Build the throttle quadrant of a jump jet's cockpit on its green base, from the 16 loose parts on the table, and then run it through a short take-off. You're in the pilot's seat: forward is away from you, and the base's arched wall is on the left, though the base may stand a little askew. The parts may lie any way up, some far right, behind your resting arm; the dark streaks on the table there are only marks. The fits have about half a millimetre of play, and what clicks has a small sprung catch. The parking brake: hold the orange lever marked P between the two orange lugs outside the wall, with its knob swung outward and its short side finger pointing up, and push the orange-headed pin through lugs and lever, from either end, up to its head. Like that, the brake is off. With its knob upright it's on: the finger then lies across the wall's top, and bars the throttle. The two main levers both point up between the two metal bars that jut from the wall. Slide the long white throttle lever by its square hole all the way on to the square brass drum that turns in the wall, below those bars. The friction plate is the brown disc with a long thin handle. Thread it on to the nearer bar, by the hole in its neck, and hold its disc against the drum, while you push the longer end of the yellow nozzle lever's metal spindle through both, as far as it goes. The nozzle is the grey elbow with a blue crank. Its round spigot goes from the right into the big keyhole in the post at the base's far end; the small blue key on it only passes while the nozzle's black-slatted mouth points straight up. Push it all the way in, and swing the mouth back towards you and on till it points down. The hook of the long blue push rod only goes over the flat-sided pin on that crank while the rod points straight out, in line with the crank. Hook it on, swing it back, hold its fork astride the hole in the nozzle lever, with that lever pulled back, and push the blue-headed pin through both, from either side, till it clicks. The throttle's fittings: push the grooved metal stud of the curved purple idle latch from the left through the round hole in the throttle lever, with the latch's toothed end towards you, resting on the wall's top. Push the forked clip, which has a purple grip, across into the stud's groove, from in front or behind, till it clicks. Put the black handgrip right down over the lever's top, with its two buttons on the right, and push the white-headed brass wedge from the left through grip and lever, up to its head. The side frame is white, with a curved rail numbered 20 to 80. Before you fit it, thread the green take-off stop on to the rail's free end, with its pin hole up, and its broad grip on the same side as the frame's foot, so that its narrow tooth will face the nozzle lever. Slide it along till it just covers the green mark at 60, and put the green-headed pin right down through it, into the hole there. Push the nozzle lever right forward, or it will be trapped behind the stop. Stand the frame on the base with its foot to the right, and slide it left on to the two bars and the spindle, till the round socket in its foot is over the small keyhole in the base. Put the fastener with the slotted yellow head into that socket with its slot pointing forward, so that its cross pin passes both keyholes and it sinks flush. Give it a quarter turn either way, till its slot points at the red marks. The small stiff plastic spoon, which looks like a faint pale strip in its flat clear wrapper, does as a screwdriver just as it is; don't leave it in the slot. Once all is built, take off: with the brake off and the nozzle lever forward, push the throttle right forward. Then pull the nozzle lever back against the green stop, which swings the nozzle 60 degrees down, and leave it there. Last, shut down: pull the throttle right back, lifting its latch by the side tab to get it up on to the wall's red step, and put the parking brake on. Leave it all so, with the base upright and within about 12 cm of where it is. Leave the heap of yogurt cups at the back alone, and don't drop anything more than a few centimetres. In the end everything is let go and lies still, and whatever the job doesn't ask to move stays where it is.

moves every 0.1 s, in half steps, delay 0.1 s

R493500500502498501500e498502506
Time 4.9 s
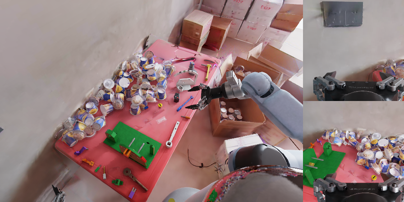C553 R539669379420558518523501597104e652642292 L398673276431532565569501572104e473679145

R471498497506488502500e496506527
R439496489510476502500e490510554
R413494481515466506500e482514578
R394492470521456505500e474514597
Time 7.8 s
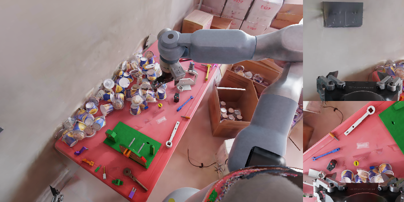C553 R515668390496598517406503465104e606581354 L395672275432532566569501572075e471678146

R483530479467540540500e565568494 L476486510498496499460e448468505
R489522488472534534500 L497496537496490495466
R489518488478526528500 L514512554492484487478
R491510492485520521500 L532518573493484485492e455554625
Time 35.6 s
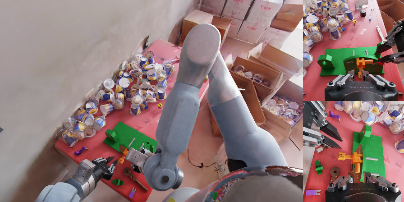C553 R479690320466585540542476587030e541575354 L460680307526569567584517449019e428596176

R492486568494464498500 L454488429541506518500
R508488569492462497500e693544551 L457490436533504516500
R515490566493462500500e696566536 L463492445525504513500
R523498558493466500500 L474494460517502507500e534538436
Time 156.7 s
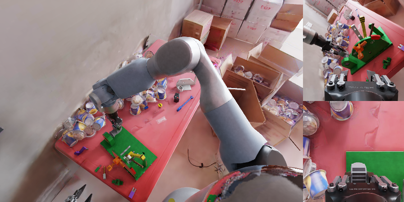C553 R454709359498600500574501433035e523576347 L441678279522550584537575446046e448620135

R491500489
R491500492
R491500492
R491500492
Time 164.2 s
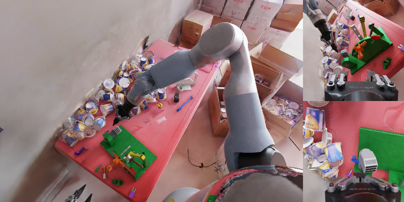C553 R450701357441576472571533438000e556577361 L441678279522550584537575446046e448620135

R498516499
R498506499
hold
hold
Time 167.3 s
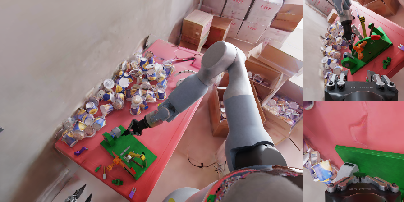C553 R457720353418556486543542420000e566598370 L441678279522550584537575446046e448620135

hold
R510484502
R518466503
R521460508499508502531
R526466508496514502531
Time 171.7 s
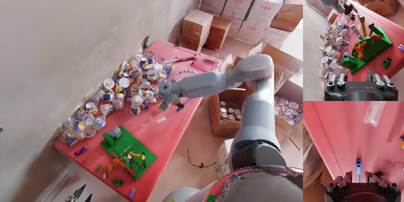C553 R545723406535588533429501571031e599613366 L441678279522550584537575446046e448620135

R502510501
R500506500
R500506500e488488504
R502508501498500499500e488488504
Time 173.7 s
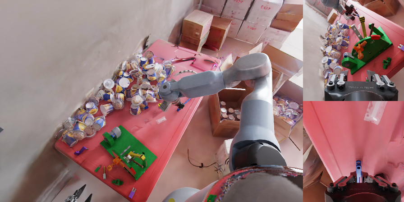C553 R546726407536588532429503570012e597612367 L441678279522550584537575446046e448620135

R498494499
R498492499e497486501
R498490499e498484499
R494490501
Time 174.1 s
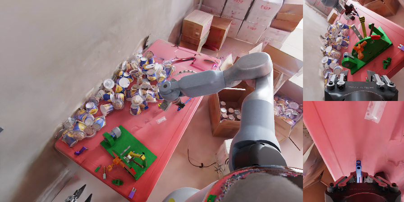C553 R547724407536588532429503571012e598611367 L441678279522550584537575446046e448620135

R496494499
R497498498
hold
hold
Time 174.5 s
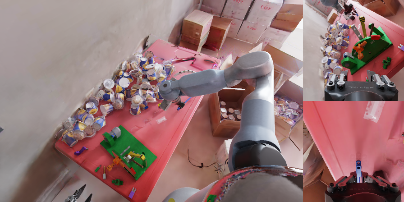C553 R546724407536588532429503571012e600611365 L441678279522550584537575446046e448620135

hold
R492484487495496507490
R486468478491494516490
R469444461488492531490
R450428446484486540490
R436424438482484544490
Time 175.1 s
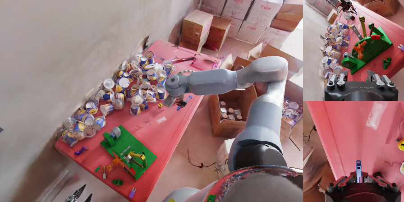C553 R541714400517595526425496565012e613615359 L441678279522550584537575446046e448620135

R434428437482484544490
R434430437483484542490
R432430436482484544490
R424428430480482547490
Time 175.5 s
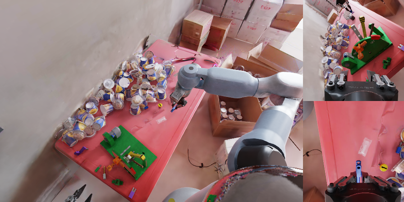C553 R527700385485598511421481558012e626625349 L441678279522550584537575446046e448620135

R418428426480484550490
R413430422480484550490
R411432421480482550490
R411440421480482547490
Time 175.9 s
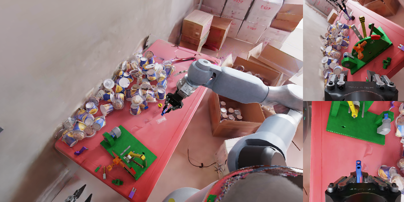C553 R508685369450586492424461552012e632632343 L441678279522550584537575446046e448620135

R410446418480482547490
R410454416479484544490
R408460415480484542490
R408470415483484539490
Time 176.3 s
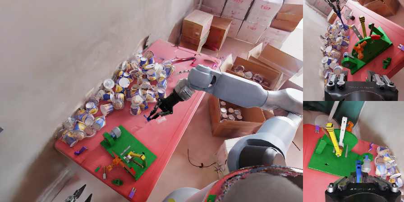C553 R489674351427563473434444551012e631633343 L441678279522550584537575446046e448620135

R408480415482484536490
R420494425485486529490
R434506437489490519490
R452514457492494512490
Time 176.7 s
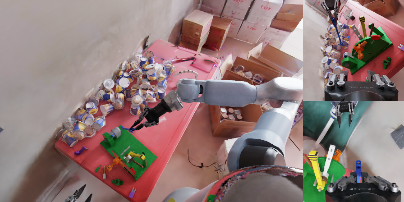C553 R471670336418541461444435551012e623624352 L441678279522550584537575446046e448620135

R470522469494496505490
R486532488
R498538496
R502528501
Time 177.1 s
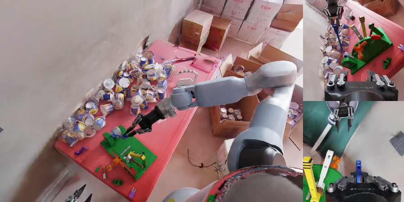C553 R466675332417537458445435552012e615614358 L441678279522550584537575446046e448620135

R502512501
hold
hold
R497506505
R493514510503500499490
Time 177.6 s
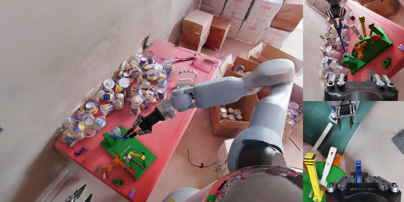C553 R466677332417537458444435552012e613612359 L441678279522550584537575446046e448620135

R497512508
R501506503
hold
hold
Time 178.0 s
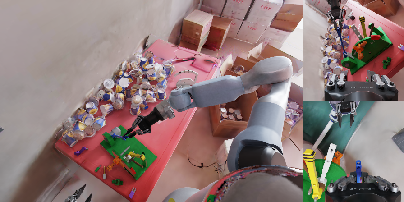C553 R466678333417538459444435551012e611611360 L441678279522550584537575446046e448620135

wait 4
R498502503
R497504505
R497508505
R497508505
R497508505
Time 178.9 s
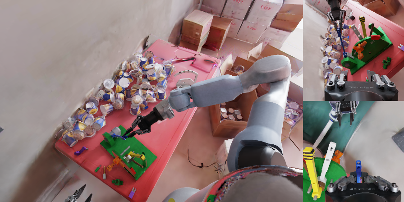C553 R465679334417538458444434551012e610610361 L441678279522550584537575446046e448620135

R495510507
R497508505
R497506505
R497508505500498500490
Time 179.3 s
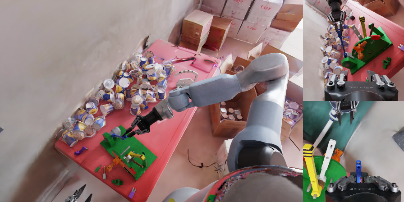C553 R465681334417538458444434551012e607608362 L441678279522550584537575446046e448620135

R495508507
R497506505
hold
R500500500
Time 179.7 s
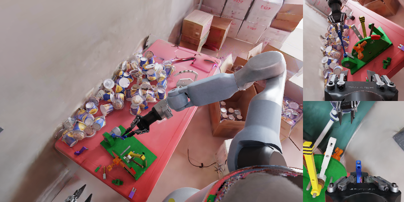C553 R464681335418538457444434550012e605607363 L441678279522550584537575446046e448620135

hold
hold
hold
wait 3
R506510495509500511490
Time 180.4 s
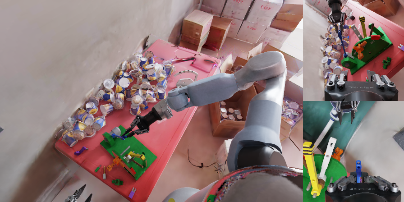C553 R464681335418538458444434550012e606608363 L441678279522550584537575446046e448620135

R515522489518500523490
R524536480521502526490
R524542475524502529490
R523546477526500530490
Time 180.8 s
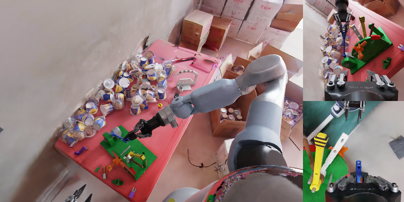C553 R467686332411527464460416537012e606611363 L441678279522550584537575446046e448620135

R521546480525500527490
R518550481525500527490
R516554484527500531490
R514548487522498525490
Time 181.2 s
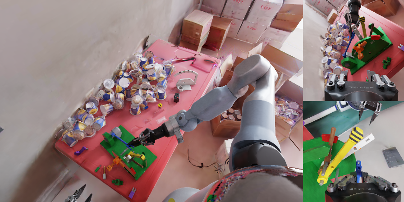C553 R470694329406513469481403518012e596614367 L441678279522550584537575446046e448620135

R510538490515498517490
R503522495509500508490
R503512495
R502504497
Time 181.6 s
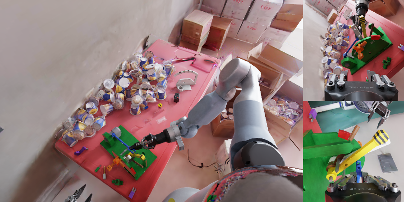C553 R471698328405507470489401511012e588618370 L441678279522550584537575446046e448620135

R502504497
R502504497
R502504497
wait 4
L505490518499508504470
L508480537499516509470
L515474576499526516478
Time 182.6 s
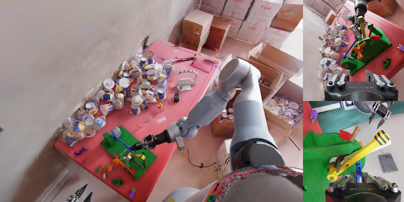C553 R472698328405507470489401511012e588618370 L442677282525551582532576443022e443621141

L520478601498534520494
L524488624498540523500
L521502631497540525500
L523520632496540524500
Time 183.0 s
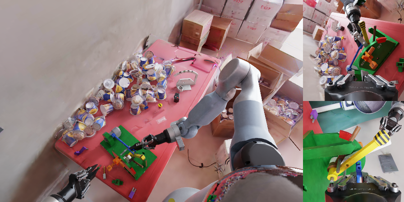C553 R472699328405507470489401511012e588618370 L448676306538558572502577436017e429622166

L521532631496540524500e456520676
L516554621496536524500e477530667
L516566613496532519500
L511576583497524515500
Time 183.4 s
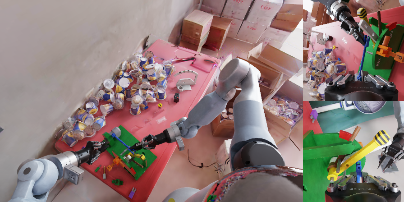C553 R472699328405507470489401511012e588618370 L453685331547567558471573438017e421626198

L502576560498516510500
L497566532495510507500
L499548519498506503500
L497524508
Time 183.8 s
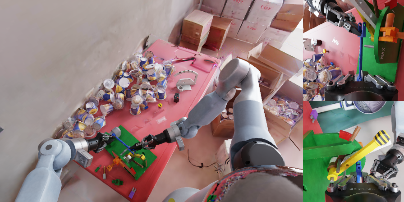C553 R472699328405507470489401511012e588618370 L454697339547571552461570441017e423630213

L500510500
hold
hold
L503506502
L507510505
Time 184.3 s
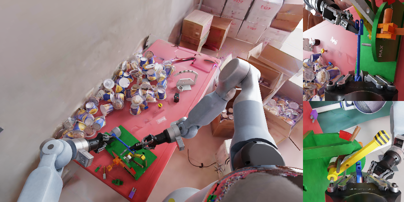C553 R472699328405507470489401511012e588618370 L454699340547571552461570441017e423631215

L507510505
L505510503
L504512505
L505510503
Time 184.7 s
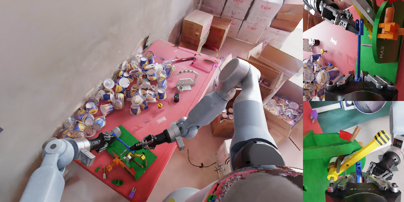C553 R472699328405507470489401511012e588618370 L455701341548571552461570441017e423632216

L504510505
L505512506e502492508
L504510505e500490507
L502510504
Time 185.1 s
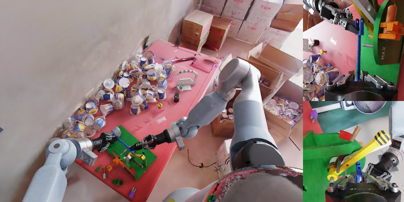C553 R472699328405507470489401511012e588618370 L457703341548571552461570441017e424632217

L503508507
L504508505
L504510505
L504512508
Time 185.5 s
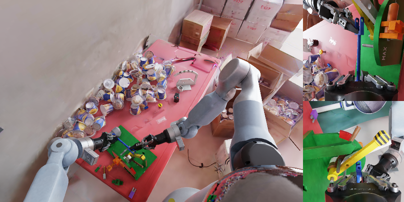C553 R472699328405507470489401511012e588618370 L457704343548571552461570441017e424632218

L504510505
L502504501500500500483e499490504
L498502499500500500483e499488502
L498500499499500502491
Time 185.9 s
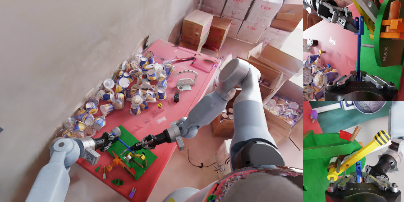C553 R472699328405507470489401511012e588618370 L458705343548571552461570441007e424632219

L499498502500498500494
L499498502500498500494
L499498502500500500494
hold
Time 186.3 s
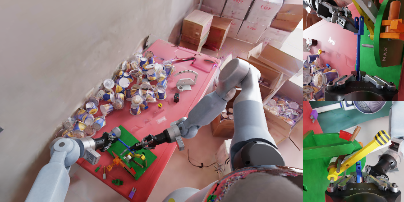C553 R472699328405507470489401511012e588618370 L458705343547571552461570440007e424631220

hold
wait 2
R500500500500500500514
R500500500500500500510
R500500500500500500508
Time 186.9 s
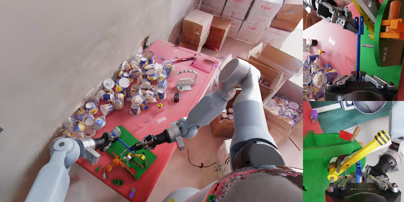C553 R472699328405508470489401511020e588618370 L458705343548571552461570440007e424631220

hold
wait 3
R517498507
R536496515
R541496518
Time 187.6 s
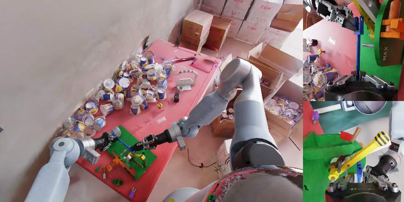C553 R475699329405508469488401511021e590617369 L458705343548571552461570440007e424631220

R535496517
R519496508
R505496506
R499496502
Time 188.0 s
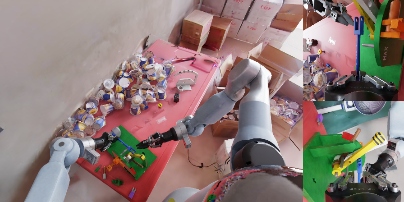C553 R480699331405508470488401511021e596617367 L458705343548571552461570440007e424631220

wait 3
L502502497
L505504496499502497494
L506504495498504496494
L505504496
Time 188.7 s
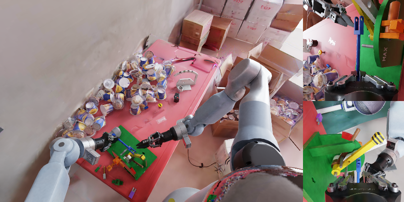C553 R480698331405508470489401511021e596617367 L458705343549570551461570441007e424631220

L505504496
L503504495
L502504497
L504504498
L504504498
L502504497
L502504497
L502502497
L502502497
L502504497
L504504498
L502502497
L502502497
L502504497
L502504497
L502502497
L502502497
L502504497
L502502497
L502502497
L502504497
L502502497
L502502497
L502502497
L502502497
L502504497
L502504494
L501502496
hold
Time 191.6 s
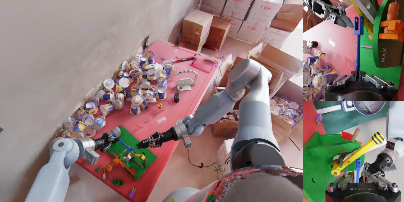C553 R480698331405507470489401511021e596617367 L458705342549571551461570440007e424631220

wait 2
L501504498502502504494
L502506501504502508494
L502504501508500510494
L500504500512500511494
